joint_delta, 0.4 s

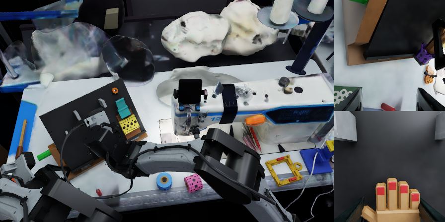R joints 61 127 87 8 31 17, 366 264 103, 81 39 -45, 43 -90 0, 49. L joints 61 86 53 -55 47 29, 227 363 109, 65 -35 -68, 28 -72 63, 52. Camera -95 109 820, 58 -7 -81, -13 -99 0

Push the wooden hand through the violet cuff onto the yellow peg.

R501498485515502501487 L500500500500500500499
